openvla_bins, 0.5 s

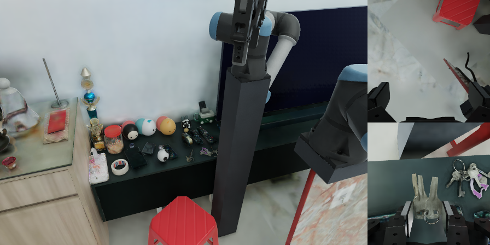R 306 8 1512, -20 90 39, -95 -7 -31, 31. L 109 -124 434, 0 81 58, 42 -53 74, 85. Camera 1212, 0 -81 -59

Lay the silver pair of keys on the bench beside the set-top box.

128 148 142 128 128 128 0 128 128 128 128 128 128 255
